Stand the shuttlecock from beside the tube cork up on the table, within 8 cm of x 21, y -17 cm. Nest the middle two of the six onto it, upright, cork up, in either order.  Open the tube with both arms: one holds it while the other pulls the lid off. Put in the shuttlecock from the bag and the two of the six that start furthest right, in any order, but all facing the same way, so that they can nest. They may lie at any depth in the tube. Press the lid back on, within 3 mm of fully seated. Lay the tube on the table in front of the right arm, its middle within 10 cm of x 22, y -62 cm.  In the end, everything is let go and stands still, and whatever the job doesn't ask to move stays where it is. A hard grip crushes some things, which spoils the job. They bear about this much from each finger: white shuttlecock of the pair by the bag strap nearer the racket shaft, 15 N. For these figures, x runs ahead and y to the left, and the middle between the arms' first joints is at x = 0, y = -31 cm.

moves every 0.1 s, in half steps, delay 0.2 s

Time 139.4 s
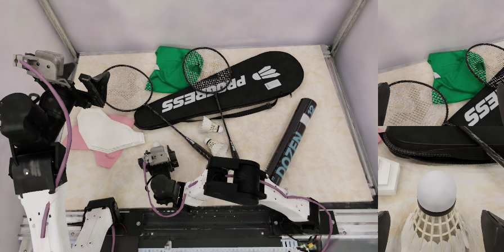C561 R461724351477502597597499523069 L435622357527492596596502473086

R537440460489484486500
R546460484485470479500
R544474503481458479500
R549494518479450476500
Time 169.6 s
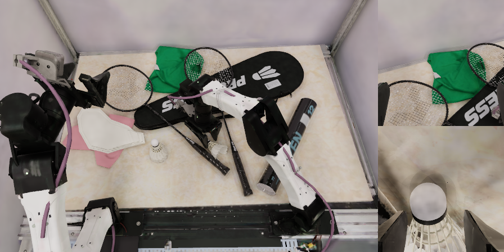C561 R507736362497598482575514564042 L435622357527492596596502473086

R491510496505494505500
R491510496505494503500
R491504498505494505500
R489500498505494505500
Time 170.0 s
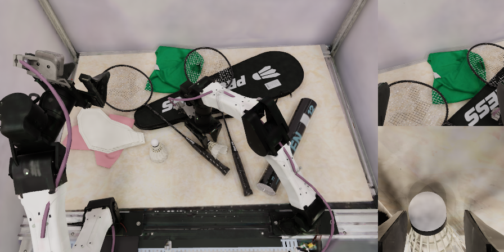C561 R507739362497598482575514565042 L435622357527492596596502473086

R491498498505494503500
R491496498505494503500
R491494498505494503500
R491494498505494503500
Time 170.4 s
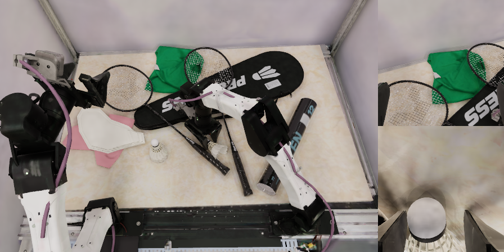C561 R507739362496598482575514565042 L435622357527492596596502473086

R493494497505496503500
R496496499
hold
R501502504
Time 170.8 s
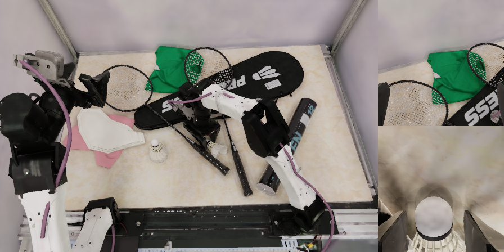C561 R506738361495599484573514567042 L435622357527492596596502473086

R502504502
R504504501
R504502501
R504502501
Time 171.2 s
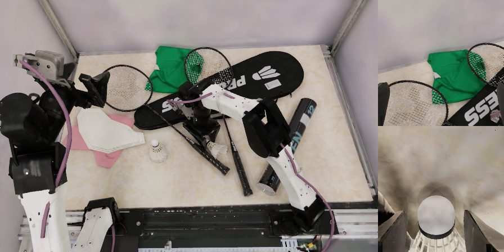C561 R505738362494599485573514567042 L435622357527492596596502473086

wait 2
R502502500500500498495
R502502500498500498495
R502502500498500498491
R502502500500500498491
R502502500500500498491
R502502500500500498491
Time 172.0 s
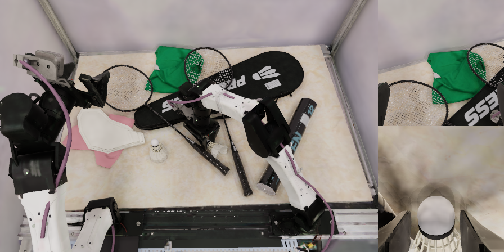C561 R505738362494599485573514567031 L435622357527492596596502473086

R502502500498500500491
R502502500498500500491
R500502500500500500491
R500502500500500500495
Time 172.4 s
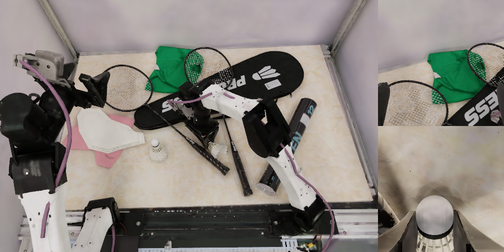C561 R506738362495599485573514567024 L435622357527492596596502473086

R500502500500500500495
R505496503498500498495
R507488505498500498506
R510480508
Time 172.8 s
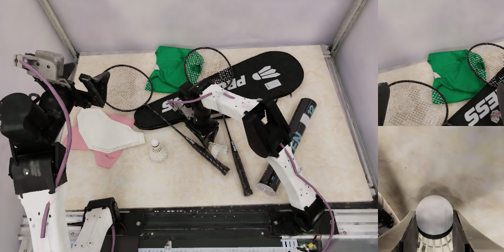C561 R506738362495599484573514567023 L435622357527492596596502473086

R510476510497498496500
R515466513495498495500
R517460515495500495500
R513460516498500500500
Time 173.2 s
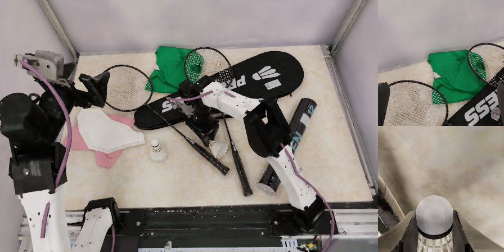C561 R506733363495599485572514568023 L435622357527492596596502473086

R511464514501500504500
R494466520512498516500
R476458530524498528500
R461446531537498539500
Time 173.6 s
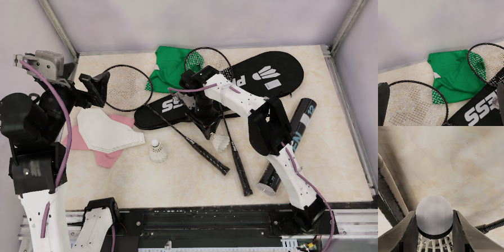C561 R507728366494599486572515568023 L435622357527492596596502473086

R453434528543498550500
R453430522548496555500
R453434520549496559500
R453440518549496559500
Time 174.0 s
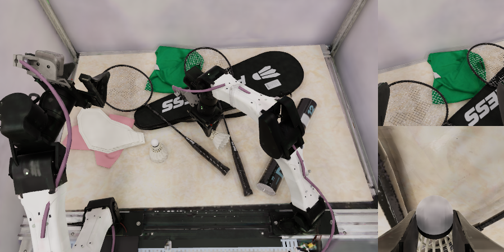C561 R507722367480598499570514570023 L435622357527492596596502473086

R451442520548496562500
R447440521550494561500
R447436519550494563500
R447430519552494563500
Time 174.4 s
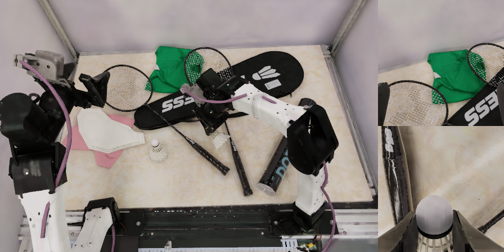C561 R506716365460590517566515573023 L435622357527492596596502473086

R447424519552492563500
R447418519552492565500
R446416517552492565500
R448414513552492565500
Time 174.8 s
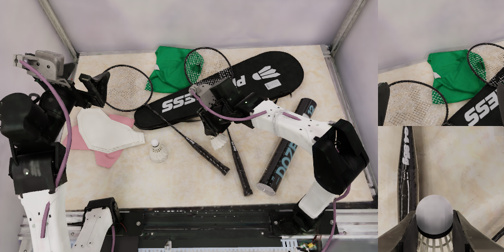C561 R504711364442575532562514577023 L435622357527492596596502473086

R451410510552494565500
R454408505552494563500
R457408501550492563500
R458410496550492561500
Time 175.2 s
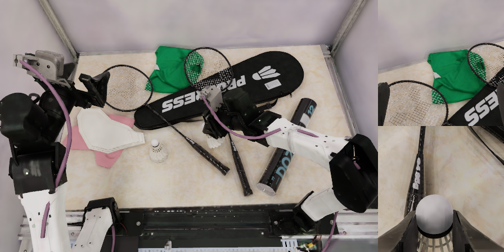C561 R503707364428554544558511581023 L435622357527492596596502473086

R462412494547490560500
R463414491547490560500
R467412488547490560500
R469412486547490558500
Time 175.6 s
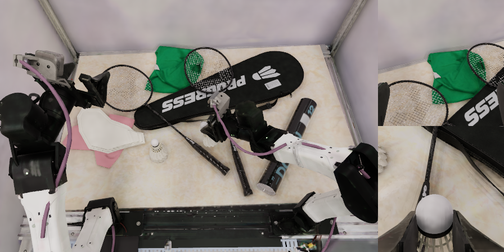C561 R501704363419532550555508583023 L435622357527492596596502473086

R468416484544490556500
R470420486541492551500
R475428487536492548500
R481432488531492539500
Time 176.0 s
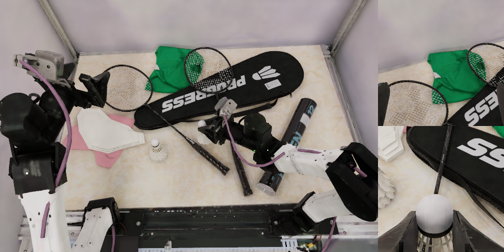C561 R498699362415508552552505585023 L435622357527492596596502473086

R487438488523494530500
R491448488517494523500
R493460485512494518500
R493470485509494514500
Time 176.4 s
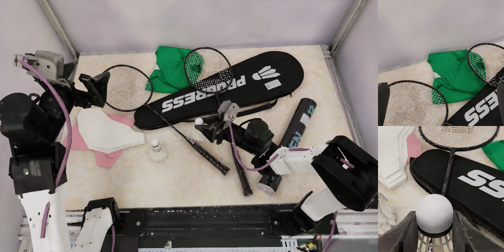C561 R497694362414495551551502586023 L435622357527492596596502473086

R492478483507494513500
R493482485506494511500
R494484491504496507500
R497486496503498505500
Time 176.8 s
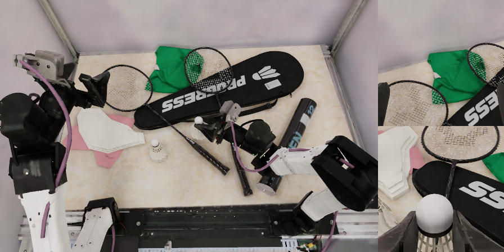C561 R496692361414490550550502587023 L435622357527492596596502473086

R500490500
R500492500
hold
hold
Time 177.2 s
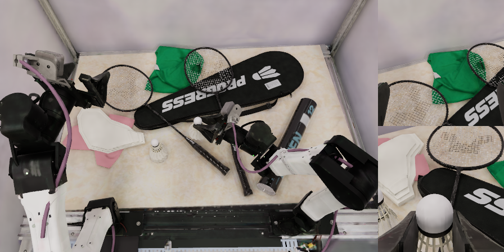C561 R496690360414487549549502587023 L435622357527492596596502473086

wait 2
R486502503500502498500
R472502504500506498500
R449500502500508498500
R434498508500510498500
R425494512502512500500
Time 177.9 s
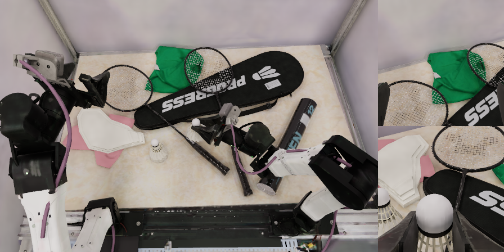C561 R492691358412488547547503588023 L435622357527492596596502473086

R421496514502514498500
R421498512501514496500
R418496511501512496500
R420496510501512496500
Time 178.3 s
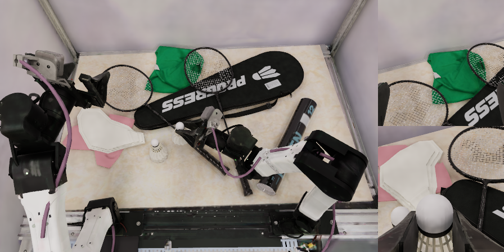C561 R478690355412487546546503589023 L435622357527492596596502473086

R420502508501512496500
R428506509501510496500
R436506507503510495500
R455506511504508497500
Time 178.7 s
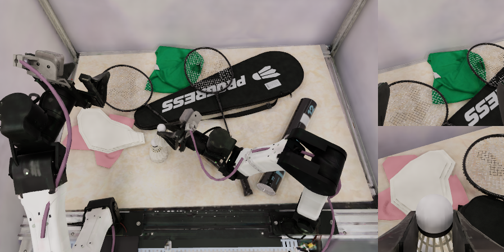C561 R464690353412487546546503589023 L435622357527492596596502473086

R468504513504508499500
R484512513504506499500
R493516514504506501500
R497522513505506503500
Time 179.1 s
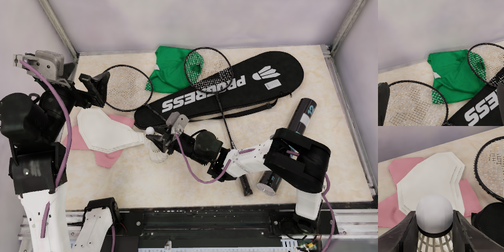C561 R458692352412488546546503589023 L435622357527492596596502473086

R499528513507506503500
R500536512505506503500
R502540510504506501500
R504536509504506501500
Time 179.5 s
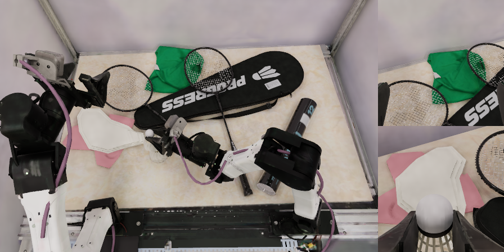C561 R457697353412488546546503589023 L435622357527492596596502473086

R506530509504506499500
R506522509504506499500
R506518509504506499500
R506520511504506499500
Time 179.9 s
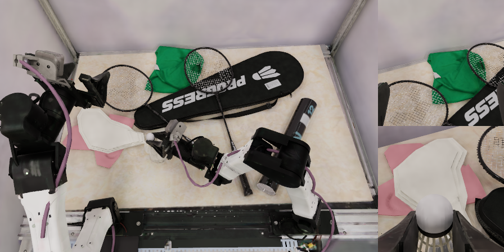C561 R457702353412488546546503589023 L435622357527492596596502473086

R506520511504506499500
R508524511504506497500
R508524511504506497500
R508518511504506497500
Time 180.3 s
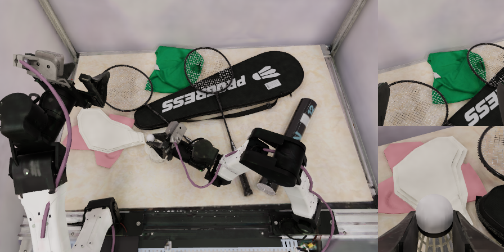C561 R457704353412488546546503589023 L435622357527492596596502473086

R506514511504506497500
R506508511504506499500
R506506511504506499500
R506508511502506498500
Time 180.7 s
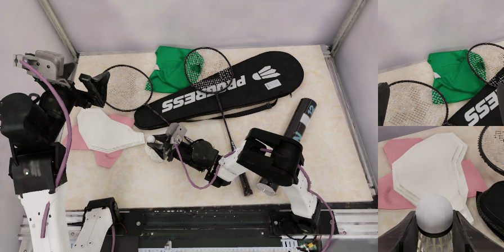C561 R457706353412488546546503589023 L435622357527492596596502473086

R506508511502506498500
R506508509502506498500
R506508509
R505506505
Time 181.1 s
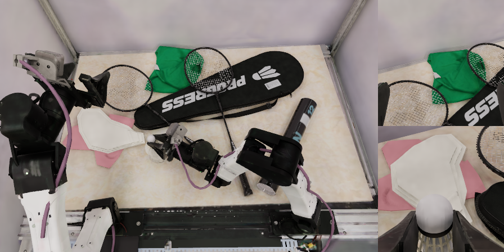C561 R457706353413487547547502588023 L435622357527492596596502473086

R503502504
hold
hold
hold
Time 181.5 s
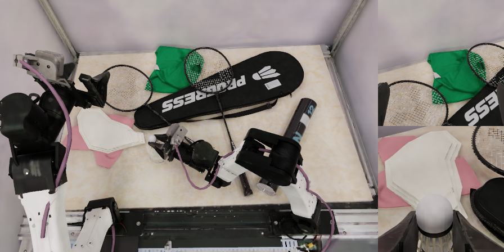C561 R458707354413488548549501587023 L435622357527492596596502473086

R500498500500500500540
R500498500500500500540
R500498500500500500531
hold
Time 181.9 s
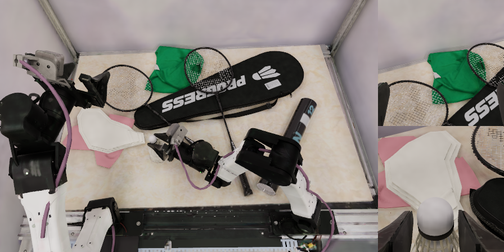C561 R458707354413488548549501587061 L435622357527492596596502473086

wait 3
R509492496
R517486492
R531472483
R539450480500500502500
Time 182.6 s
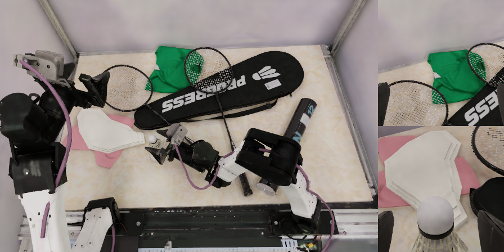C561 R459709353413490548549501587063 L435622357527492596596502473086

R550422473501500504500
R553412471500502502500
R564428466497506496500
R570450463494510489500
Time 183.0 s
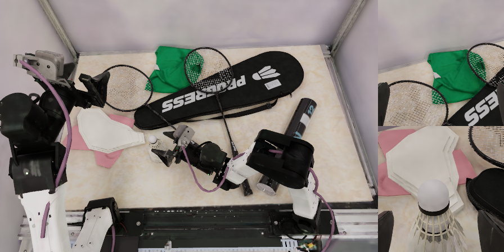C561 R466702350413489549549501587063 L435622357527492596596502473086

R562478463493510485500
R564496462490514482500
R570506463487516478500
R581514459485520477500
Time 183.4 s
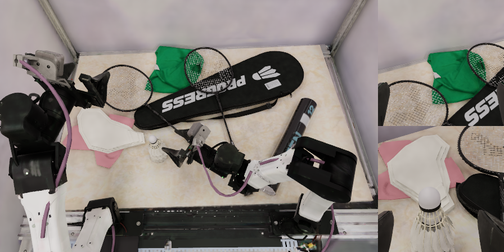C561 R476692345416490553553502585063 L435622357527492596596502473086

R561510471490516482500
R559512471488516484500
R555522472488516480500
R560526465486514481500
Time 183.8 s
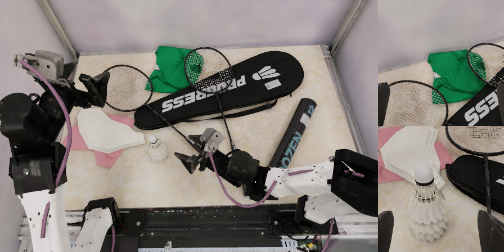C561 R486689340420496560560501580063 L435622357527492596596502473086

R557512468488512484500
R541516481489510488500
R536526484489510486500
R530534486488508484500
